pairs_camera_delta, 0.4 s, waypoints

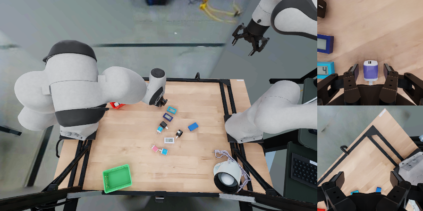R 405 -275 717, -1 41 91, 70 66 -28, 85. L -12 -15 998, -3 43 90, -91 -39 16, 48. Camera 930, 2 -41 -91

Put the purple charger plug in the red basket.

R: position x=+0 y=+0 z=+0 | L: position x=+2 y=-4 z=+0 rotation rx=+1.2 ry=+0.8 rz=+0.3 grip=-48
